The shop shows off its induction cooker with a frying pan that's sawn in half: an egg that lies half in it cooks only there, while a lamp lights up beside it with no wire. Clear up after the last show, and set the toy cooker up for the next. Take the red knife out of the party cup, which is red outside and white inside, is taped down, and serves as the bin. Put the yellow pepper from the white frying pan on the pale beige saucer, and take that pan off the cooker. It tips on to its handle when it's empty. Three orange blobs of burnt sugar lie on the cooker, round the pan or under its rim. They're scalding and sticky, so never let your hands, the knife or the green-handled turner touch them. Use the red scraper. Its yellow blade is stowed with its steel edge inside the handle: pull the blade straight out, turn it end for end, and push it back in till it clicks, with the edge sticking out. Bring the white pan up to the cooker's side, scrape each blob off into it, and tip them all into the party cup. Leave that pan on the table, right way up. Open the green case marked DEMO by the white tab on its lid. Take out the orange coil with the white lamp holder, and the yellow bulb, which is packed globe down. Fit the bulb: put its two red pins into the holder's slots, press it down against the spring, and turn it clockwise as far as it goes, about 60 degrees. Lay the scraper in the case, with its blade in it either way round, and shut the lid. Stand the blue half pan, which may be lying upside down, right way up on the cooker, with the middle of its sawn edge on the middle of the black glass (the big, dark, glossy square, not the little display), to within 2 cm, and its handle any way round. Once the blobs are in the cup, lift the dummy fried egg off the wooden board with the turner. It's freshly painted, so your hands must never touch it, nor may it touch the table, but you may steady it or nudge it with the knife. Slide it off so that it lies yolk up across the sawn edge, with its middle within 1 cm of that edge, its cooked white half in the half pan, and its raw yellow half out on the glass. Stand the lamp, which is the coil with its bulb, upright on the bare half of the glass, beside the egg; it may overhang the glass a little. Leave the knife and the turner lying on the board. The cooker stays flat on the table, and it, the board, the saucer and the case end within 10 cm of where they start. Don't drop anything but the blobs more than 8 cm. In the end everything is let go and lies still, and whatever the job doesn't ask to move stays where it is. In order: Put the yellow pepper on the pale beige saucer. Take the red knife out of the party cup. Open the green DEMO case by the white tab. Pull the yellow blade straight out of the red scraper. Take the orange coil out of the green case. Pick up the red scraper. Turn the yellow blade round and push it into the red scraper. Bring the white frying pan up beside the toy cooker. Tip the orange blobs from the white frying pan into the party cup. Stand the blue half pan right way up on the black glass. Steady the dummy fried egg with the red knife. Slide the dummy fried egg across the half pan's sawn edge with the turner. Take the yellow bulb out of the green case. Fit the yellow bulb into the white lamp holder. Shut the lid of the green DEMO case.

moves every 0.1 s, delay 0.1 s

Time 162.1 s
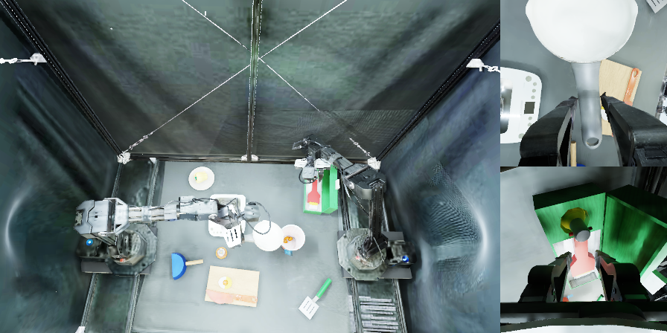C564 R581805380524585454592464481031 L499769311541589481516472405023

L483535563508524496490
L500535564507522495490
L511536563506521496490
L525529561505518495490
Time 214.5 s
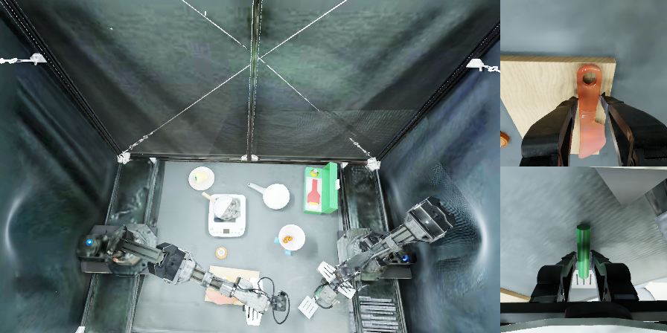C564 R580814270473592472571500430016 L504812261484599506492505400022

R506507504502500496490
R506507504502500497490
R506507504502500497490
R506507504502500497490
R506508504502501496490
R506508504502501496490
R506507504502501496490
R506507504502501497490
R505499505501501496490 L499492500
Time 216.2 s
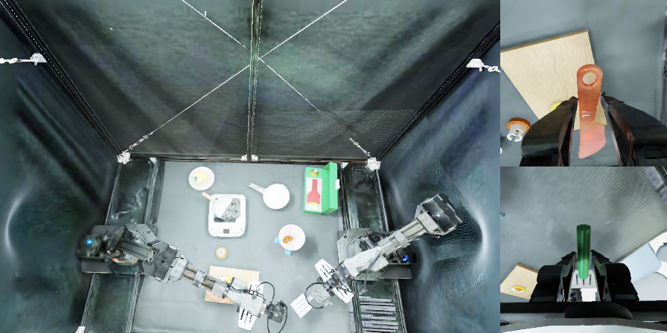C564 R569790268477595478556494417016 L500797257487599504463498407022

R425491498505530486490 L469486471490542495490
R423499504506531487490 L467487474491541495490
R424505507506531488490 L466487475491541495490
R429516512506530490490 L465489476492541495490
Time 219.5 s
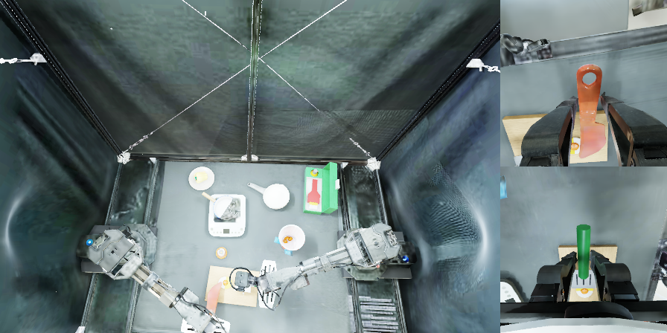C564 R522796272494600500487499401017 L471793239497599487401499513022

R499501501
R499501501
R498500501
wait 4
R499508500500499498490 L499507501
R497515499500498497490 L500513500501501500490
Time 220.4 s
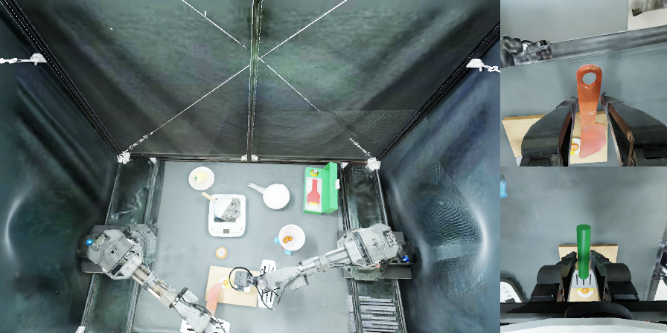C564 R522796272494600500487499401017 L471794239498599487401499513022

R498514499500498497490 L500513501
R498511499 L500516501
R497508499499500499490 L500518502502501502490
R497506499 L499517502502501502490
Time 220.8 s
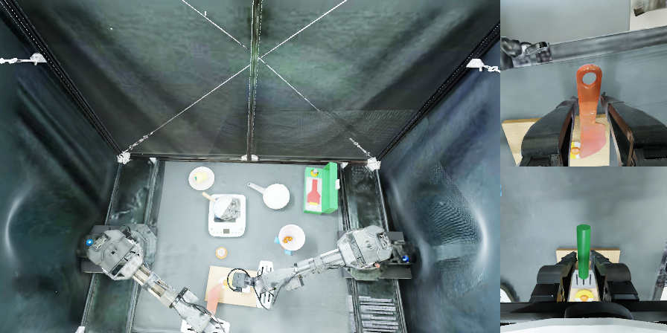C564 R521801272497600500488499401017 L471796238498599487401500514022

R497506500500499499490 L499515502
R497507501 L500514502
R498507500 L500514502
R499505500 L499515502
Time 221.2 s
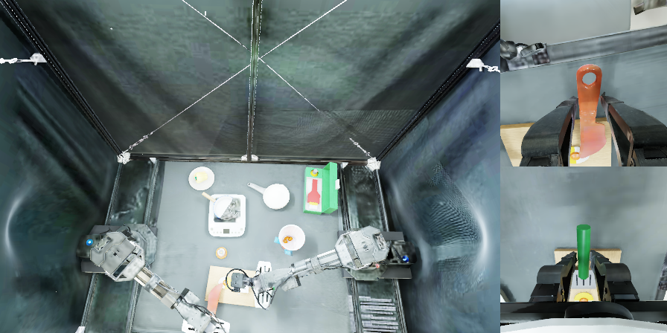C564 R520803272498600499488499401017 L471799239498599487401500515022

R500503501 L499515502
L499514502
L499511501
L499509502
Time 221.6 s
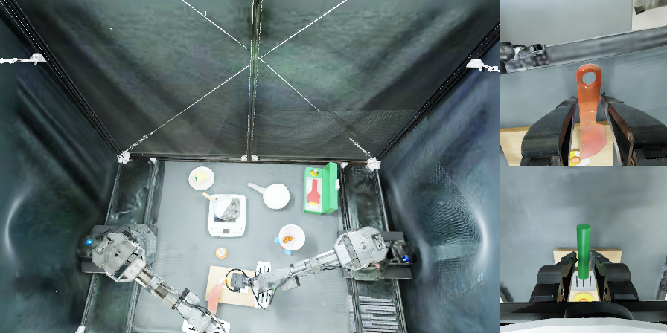C564 R520803272498600499488499401017 L471801238498599487401500515022

L499508502
L499508502
L499508502
L499508502
L499508502
L499506502
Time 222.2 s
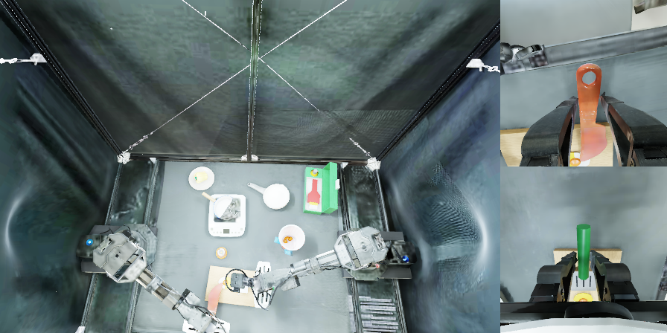C564 R520804272498600499489499401017 L471802239497599488401499515022

L500504502
L500502501
L500502501
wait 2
R496499500500500498490
R491498501
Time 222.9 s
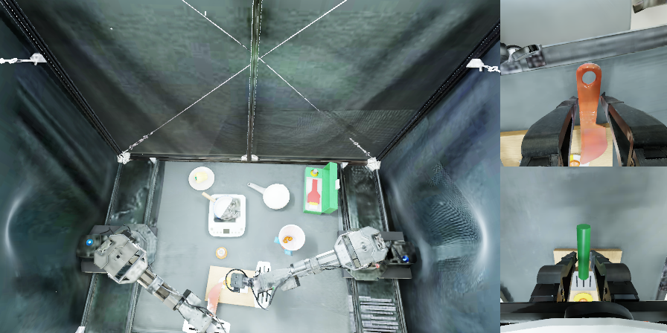C564 R520804272499600499489499401017 L471803239497599488401499515022

R486497501499501498490
R484496501
R483495501499501499490
R482494501499500499490
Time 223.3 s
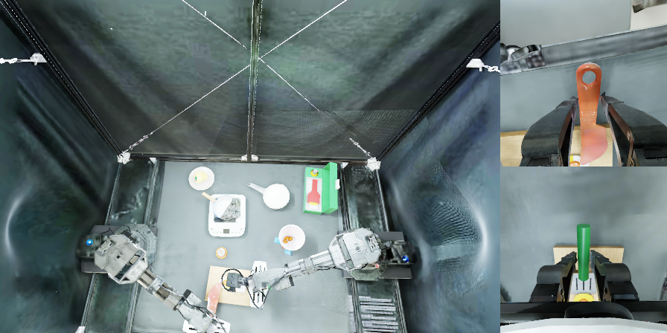C564 R516804272503600499489500401017 L471803239497599488401498515022

R482493501
R483493500499500499490
R487493500
R488493500
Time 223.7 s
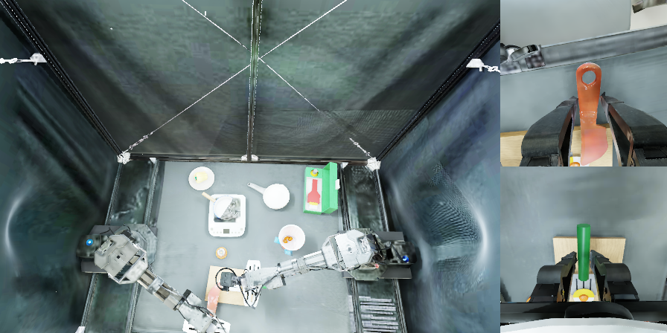C564 R512804273506600499489500401017 L471803239496599488401498515022

R488493500
R487493499499500500490
R487493499
R487493499
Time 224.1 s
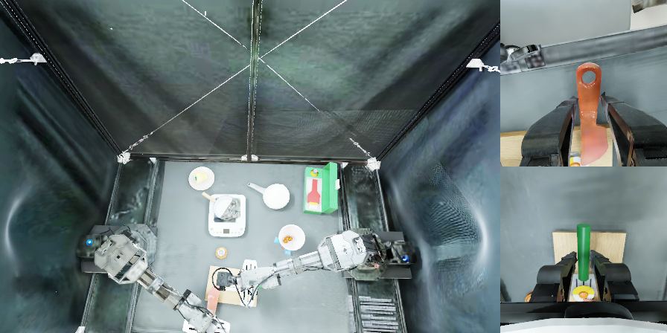C564 R510804273507600499489500401017 L471803239496599488401498515022

R487493500499501500490
R489493500
R492493500
R493493500
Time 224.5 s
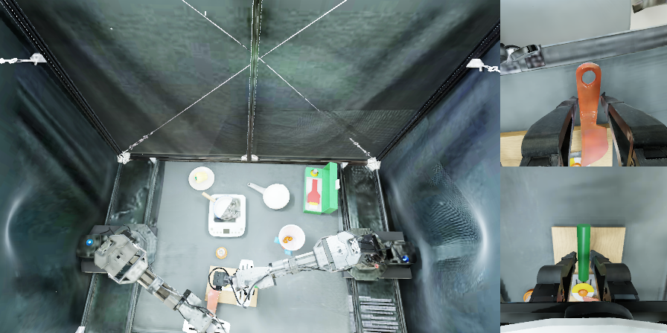C564 R507803273509600499489500401017 L471803239496599488401498515022

R494494500
R495494500
R495494500
R495494500
R495494500
R495494500
R495494499
R496495500
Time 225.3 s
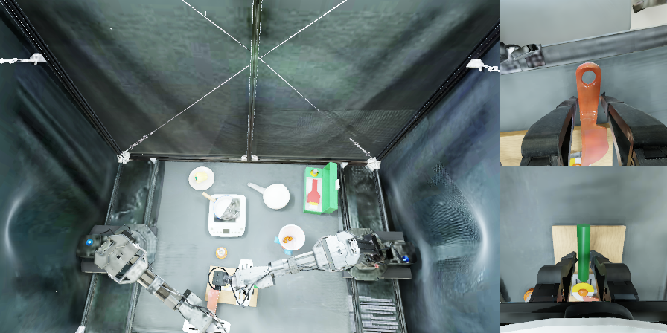C564 R507803273509600499489500401017 L471803239497599488401498515022

R496494499
R497495499
R497495499
R497495499
R497495499
R497496499
R497496499
R498497499
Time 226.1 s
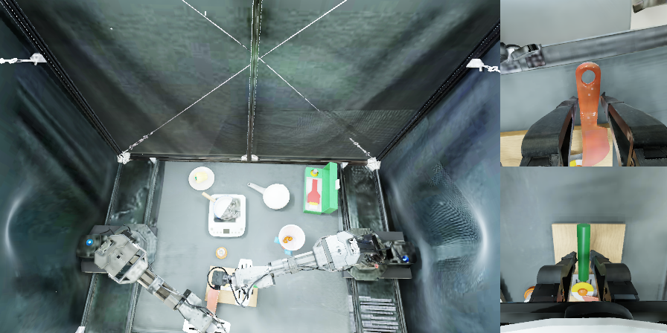C564 R506803273508600499488499401017 L471803239497599488401498515022

R499497499
R499497499
R499497499
R499497499
R499497499
R499497499
R499498499
R499498499
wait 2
L499492500
L499485500
L501478499
L503472496
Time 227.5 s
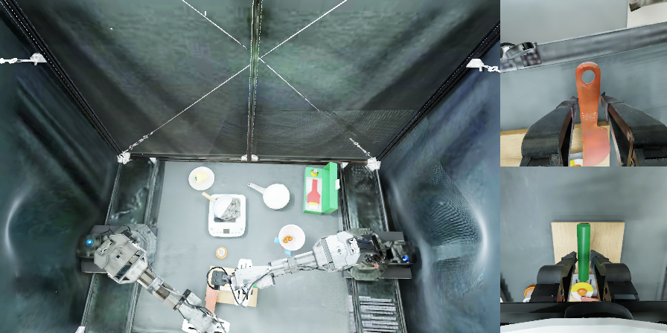C564 R506802273507600498488499401017 L470802240495599489401496515022

R503503500501499504490 L503468488
R504506499501499508490 L502468482
R505507499501499506490 L500475483
R506510499501500506490 L500477483
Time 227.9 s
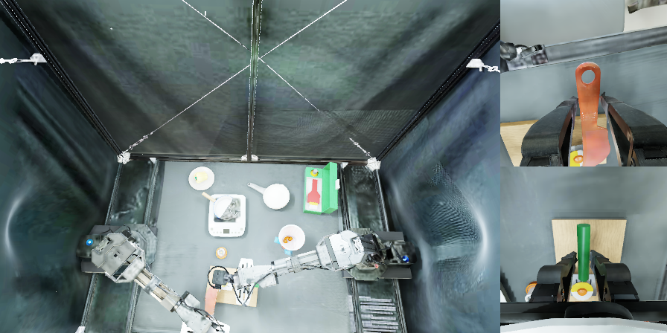C564 R505802274501600498488498401017 L470795237495599489401496515022

R508511498502500506490 L501478484
R507510498502500506490 L502480486
R507504498502499507490 L501486490
R508499498502499509490 L501492494
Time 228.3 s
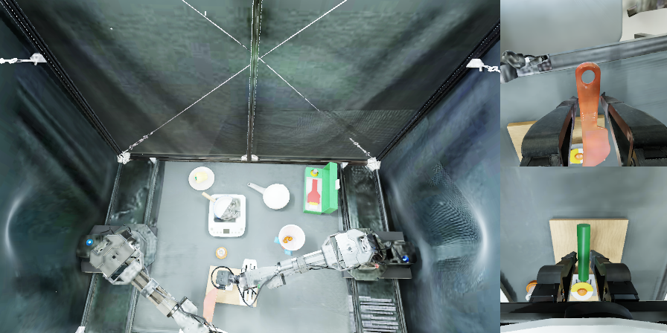C564 R506804273492600499488498401017 L470790233495599489401497515022

R507496499501499507490 L502494496
R506496499501499505490 L502495497
R506497499501499503490 L503495497
R506497500502500502490 L503495497
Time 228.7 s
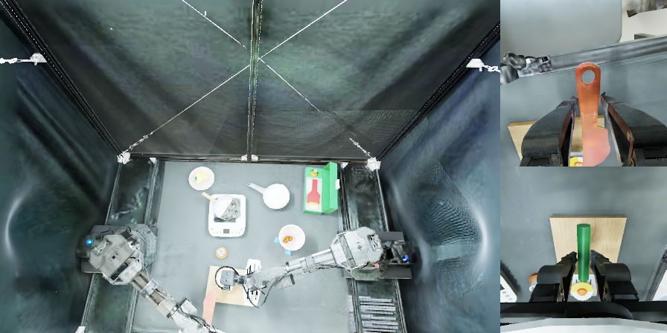C564 R506800273481598500489498401017 L469789232495599489401497515022

R507498499502499502490 L503495497
R506501498 L503495497
R506504498 L503495497
R505506499 L501496497
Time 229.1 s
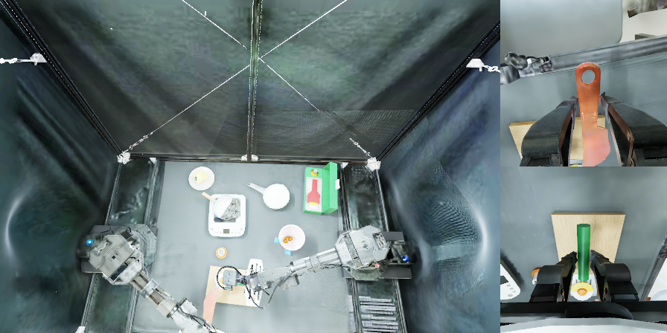C564 R507798273478598500489498401017 L470789232496599489401498515022

R505507499 L501497498
R505507499 L500498499
R505507499
R505507499
R505507499
R504506499
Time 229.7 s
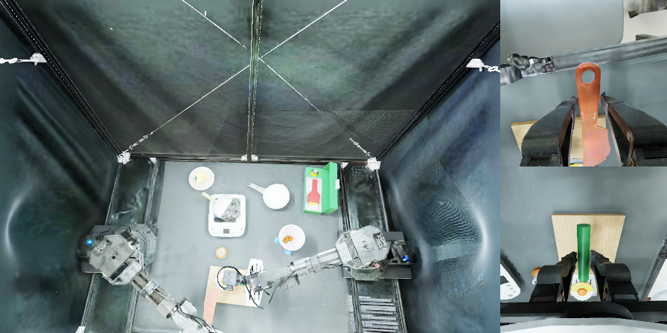C564 R507798273479598501489498401017 L470788232496599489401498515022

R503505500
R502504500
R501503500
R501502500
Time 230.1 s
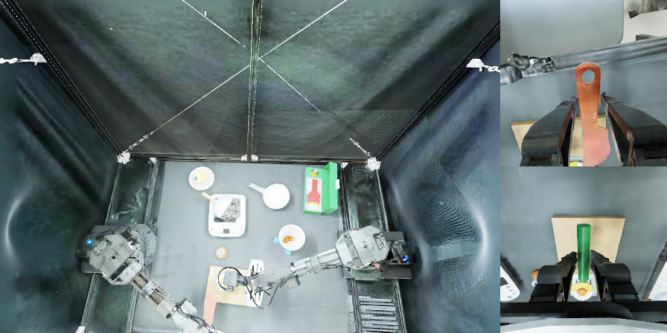C564 R508799273479598501489499401017 L470788232496599488401498515022

hold
hold
hold
hold
hold
R501502501
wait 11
R499499512500504499490 L509503505502490501490
R498496525499507499490 L518505511503480503490
R497495540499511499490 L530510520505467504490
R495494551499513499490 L539515528506458505490
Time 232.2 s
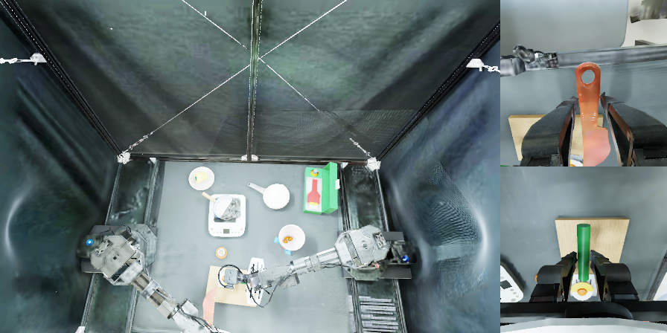C564 R508800277481598502486499401017 L473787232497599489400497500022

R494490553499513500490 L542517533507454505490
R495488552499512500490 L542517535508454504490
R495487550499512500490 L540518536508454504490
R494486550499512501490 L538518537508454503490
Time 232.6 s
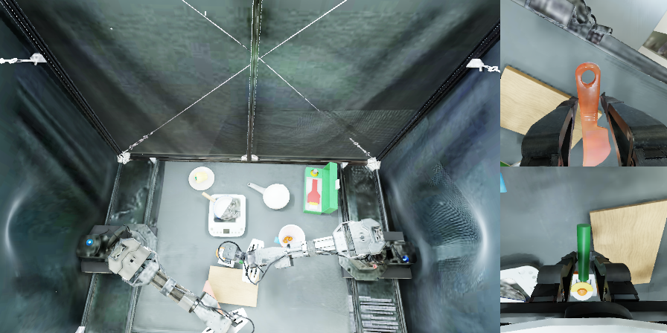C564 R508800294484599504471499404017 L487791242497600495416495445022

R492485551499512501490 L536518539507454503490
R491486551499512502490 L535518541508454502490
R492487552499512501490 L531523540507458502490
R493490551499512500490 L527527538507462501490
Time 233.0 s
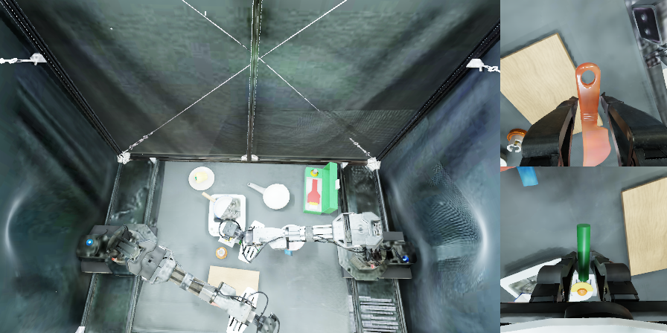C564 R506797310486599505457499410017 L499796253495600501460499408022

R493492552499512500490 L517531525505477501490
R493493552500512500490 L509534514503490501490
R494500543500509500490 L504531505
R495506533500507500490 L500528503
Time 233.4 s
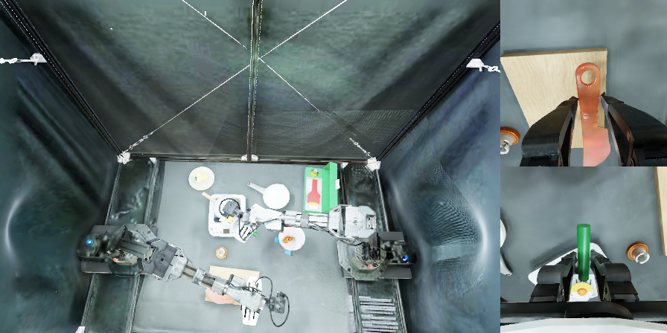C564 R505796327488599506445499416017 L505805260495600504486503401022

R496504520500504501490 L497521504
R496499510 L496515505
R496496506 L496510505
R496495505 L496509505
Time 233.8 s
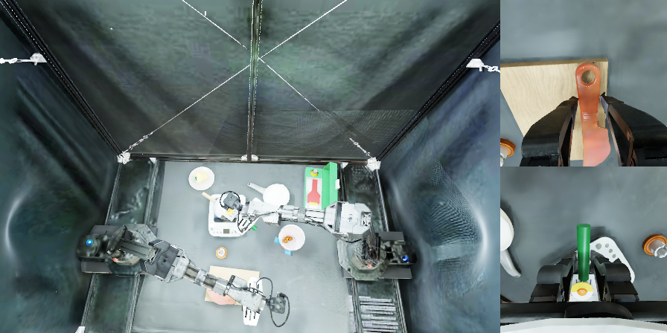C564 R505799332489599507442499419017 L506809260495600503486503401022

R496495505 L496509505
R497495505 L496508505
R497495505 L496508505
R497495505 L496507503
R497495505 L498505502
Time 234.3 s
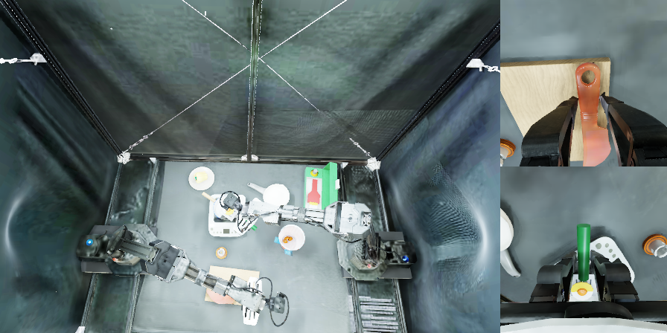C564 R505799332489599507442499419017 L505810261494600504486503401022

R497495505 L499502502
R497496505 L499502501
R498496504 L499502501
R499497502
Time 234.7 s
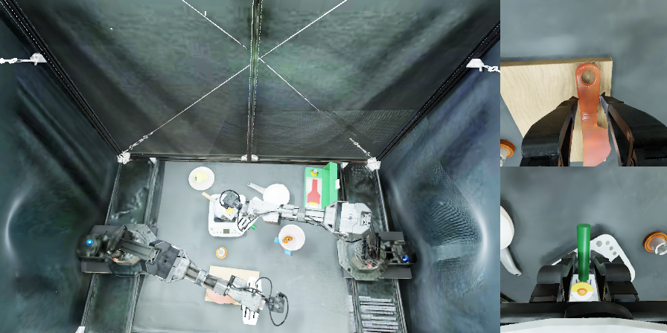C564 R504798333488599507441499419017 L505811261494600505486504401022

R499498500
hold
hold
hold
hold
hold
hold
R499498501
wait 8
R499499499498501497490 L500500500500500500516
R498499498495502493490 L500500501500500500516
R498503497493502491490 L500500500500500500513
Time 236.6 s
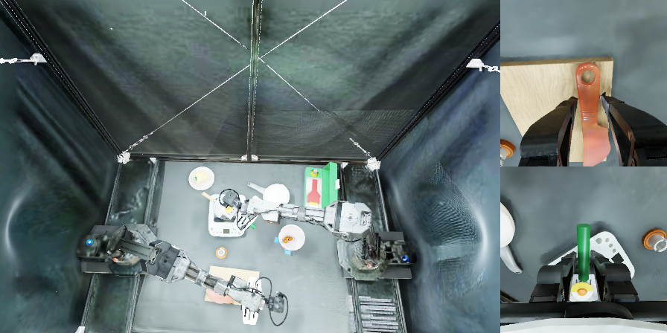C564 R504796333489599506441498419017 L505811261494600505486504401029

R499508498493502490490
R499509499493502490490
R499510499494501491490
R499504500493500491490
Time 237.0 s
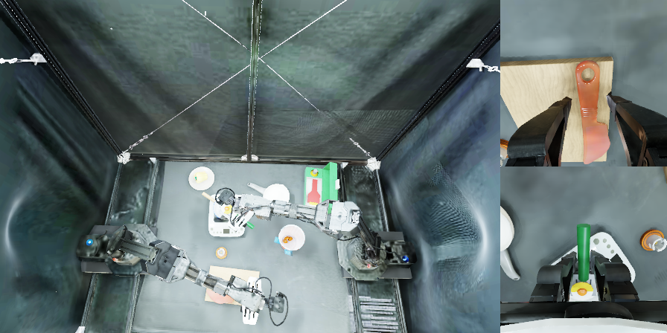C564 R503797333499600498439498421017 L505811261493600505486504401036

R498498501493500490490
R500498501495500493490
R500499501495500493490
R499499500495500493490
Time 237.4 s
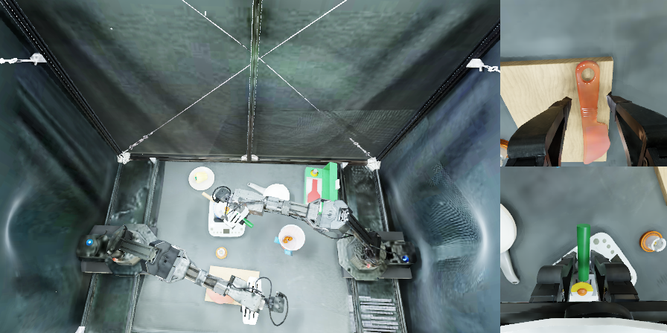C564 R502796334507599492438498422017 L505811261493600505486504401036

R499498501495500493490
R499497501495500493490
R499497501495499493490
R499498501495499493490
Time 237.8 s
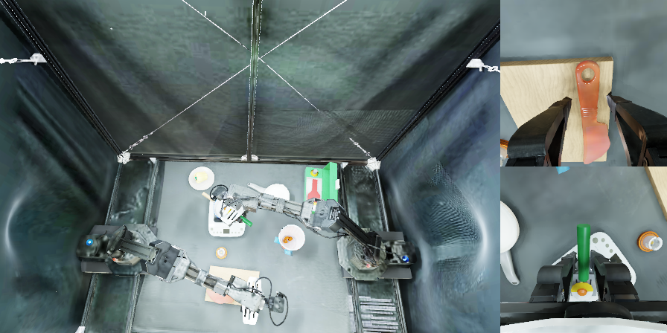C564 R501793334514598487438498422017 L505811261493600505486504401036

R500500500496500495490
R501502500498500497490
R501503499
R501504499
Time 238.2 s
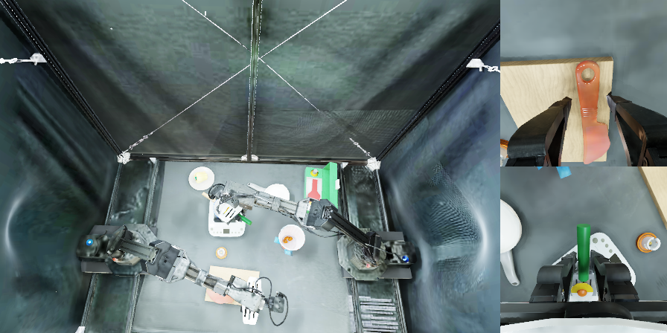C564 R500792335518597483438498421017 L505811261493600505486504401036

R501504499
R501504499
R501504499
R501504499
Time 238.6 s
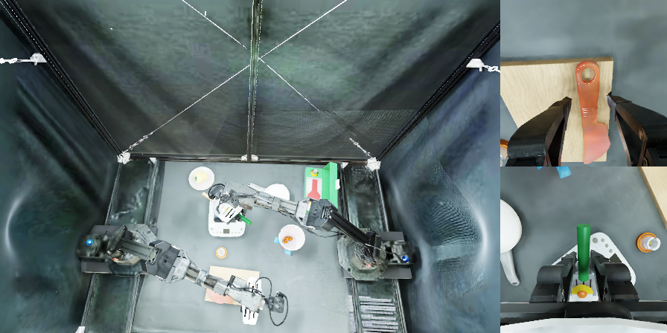C564 R500792335518597483438498421017 L505811261493600505486504401036

R501504499
R502504498
R502504498
R502504498
R502504498
R502504498
R502505498 L500491500
R502505498 L500481500499501499500
R502504498 L500467500
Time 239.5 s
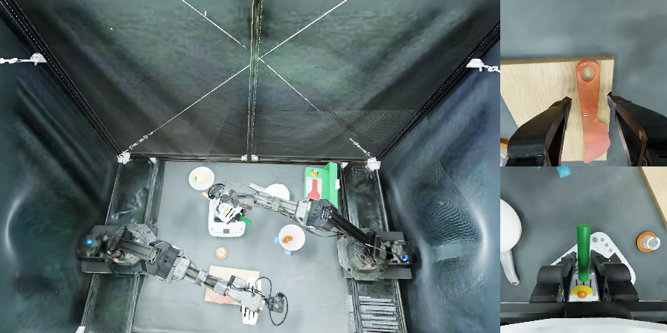C564 R500792335518597484438498421017 L504811261492600505486504401036

R502504498 L503453501499502497500
R502504498 L500447520501516495500
R502504498 L496445540503531494500
R502503498 L488453557505540494500
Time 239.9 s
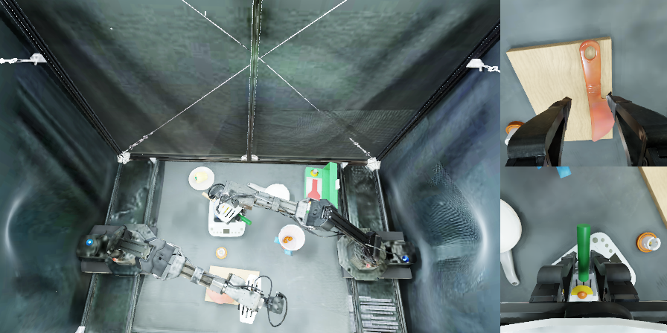C564 R500792335518597483438498421017 L503800265494600507473505404036

R501502499 L482463563507542495500
R501502499 L476471563509543496500
R501502499 L471475559510543498500
R501502499 L467480556511544500500
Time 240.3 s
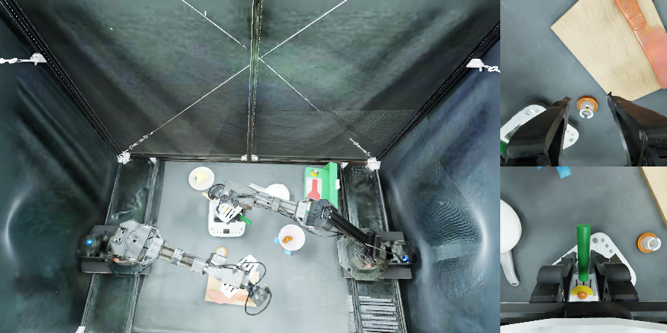C564 R500792335519597483438498421017 L495789286503599516427513433036

R501502499 L465484554512543501500
R501502499 L462489551513543503500
R501502499 L460492548513543504500
R501502499 L458497544514542506500
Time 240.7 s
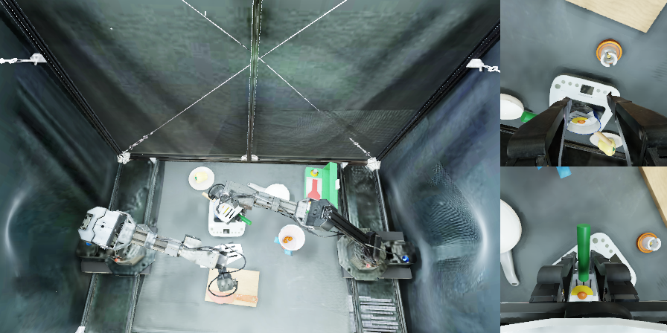C564 R500793335519597483438498421017 L483783305512596525403517485036

R501502499 L456501541514542506500
R501502499 L463504531512534506500
L470506523510526505500
L482506513506514504500
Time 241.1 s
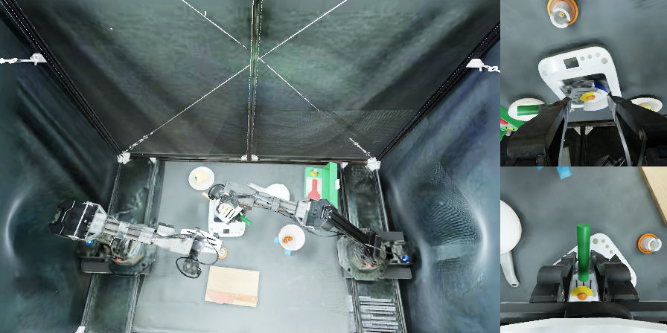C564 R501793335519597483438498421017 L469782318521592532406509534036

L492505506503506503500
L497504502
L498504501
L499504501
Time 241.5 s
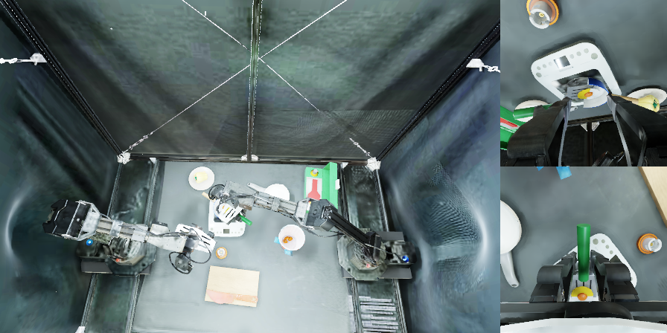C564 R501793335519597483438499421017 L466783320522592534410506543036

L499504501
L499504501
L499504501
L499504501
L499504501
L499504501
L500503501
L500503500
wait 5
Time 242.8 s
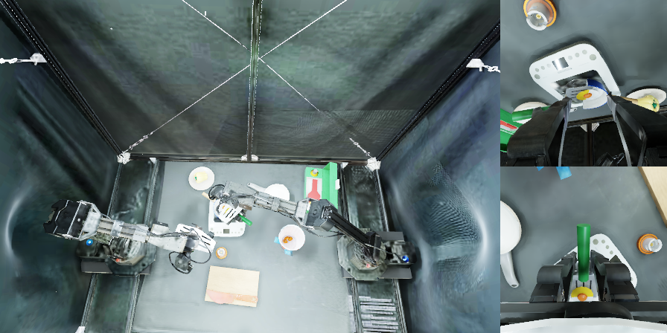C564 R501793335519597483438499421017 L466783320521592534410505543036

hold
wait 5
R504499497
R508498494
R510496492
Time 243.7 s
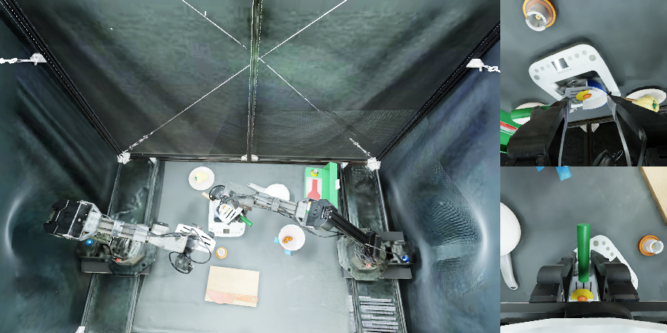C564 R502795334520596483438499422017 L466784320521592534410505543036

R510492492
R510490491500500502490
R509490490
R509490489
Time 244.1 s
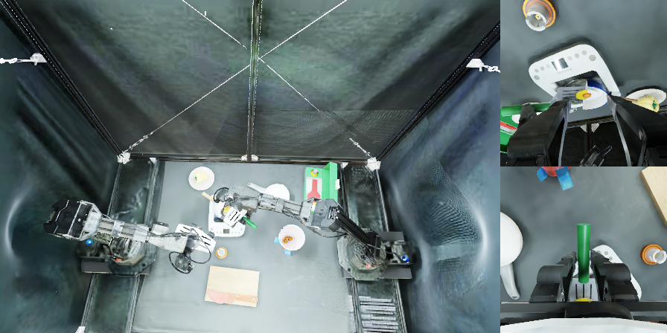C564 R506795332522596482438499422017 L466784320521592534410504543036

R509489489
R511487488502499504490
R511485487503500506490
R510485488503500506490
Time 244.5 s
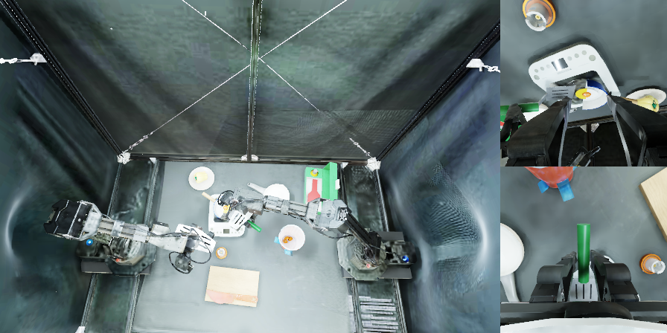C564 R511795328521596482438499422017 L466784320521592534410504543036

R505487492502500505490
R504489494503500504490
R504490495503500504490
R505490494503500504490
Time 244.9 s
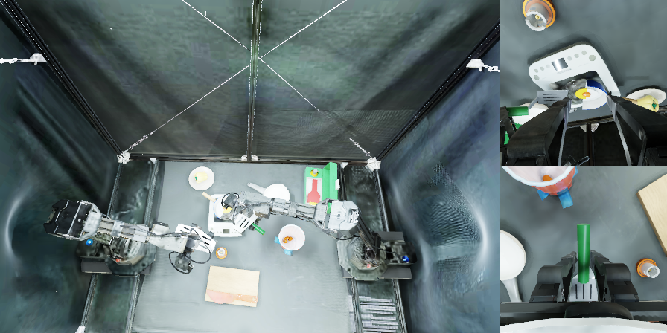C564 R513793326517597485438498422017 L466784320521592534410504543036

R505490494502500504490
R504490495502500504490
R504490495503500504490
R502491496502500504490
